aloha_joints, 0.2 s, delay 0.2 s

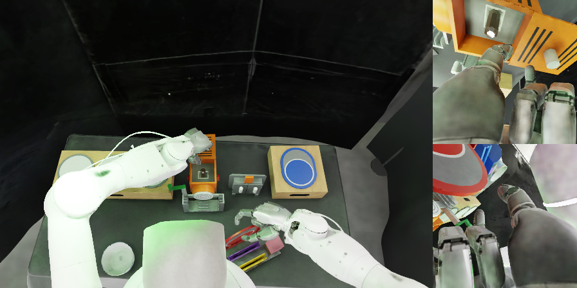R joints 142 -82 -77 122 -77 -5 24, 284 -138 208, -27 67 -69, -92 -39 -1, 38, tips -50 -71 199, -47 -118 199, -26 -78 97, -6 -80 91, 13 -87 80. L joints 108 -18 -36 75 -80 3 -10, 565 6 178, 13 -1 -99, 90 -41 13, 33, tips -46 75 196, -46 117 196, -25 78 97, -4 81 92, 15 85 82. Camera 48 -43 1220, 48 0 -88, 4 -100 2
[1.881, -0.316, -0.630, 1.312, -1.393, 0.058, -0.176, 0.35, -0.046, 0.075, 0.196, -0.046, 0.117, 0.196, -0.025, 0.078, 0.097, -0.004, 0.081, 0.092, 0.015, 0.085, 0.082, 2.477, -1.426, -1.351, 2.133, -1.346, -0.086, 0.414, 0.40, -0.050, -0.071, 0.199, -0.047, -0.118, 0.199, -0.026, -0.078, 0.097, -0.006, -0.080, 0.091, 0.013, -0.087, 0.080]

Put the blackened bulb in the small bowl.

[1.856, -0.431, -0.615, 1.503, -1.499, -0.042, -0.215, 0.38, -0.046, 0.076, 0.196, -0.046, 0.117, 0.196, -0.025, 0.078, 0.097, -0.004, 0.081, 0.092, 0.015, 0.085, 0.082, 2.477, -1.426, -1.351, 2.133, -1.346, -0.086, 0.414, 0.42, -0.050, -0.072, 0.199, -0.047, -0.118, 0.199, -0.026, -0.078, 0.097, -0.006, -0.080, 0.091, 0.013, -0.087, 0.080]
